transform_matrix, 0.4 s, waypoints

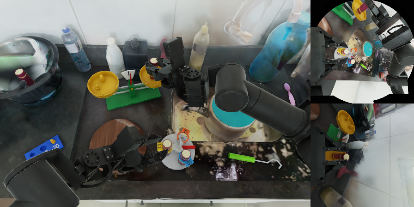R 616 160 164, 76 47 -45, 52 -85 0, 31. L 321 142 109, 38 -73 -57, -89 -45 -1, 41. Camera 140 162 691, 50 -1 -87, -1 -100 0
right matrix: 0.380 0.523 0.763 0.616 0.235 -0.852 0.467 0.160 0.895 0.002 -0.446 0.164; gripper: 0.031
left matrix: 0.252 -0.892 0.375 0.321 -0.513 -0.452 -0.730 0.142 0.821 -0.008 -0.571 0.109; gripper: 0.041

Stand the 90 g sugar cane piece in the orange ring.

right matrix: 0.309 0.701 0.642 0.585 0.281 -0.713 0.643 0.142 0.909 -0.019 -0.417 0.230; gripper: 0.000
left matrix: 0.254 -0.892 0.375 0.321 -0.512 -0.452 -0.730 0.142 0.821 -0.007 -0.571 0.109; gripper: 0.042
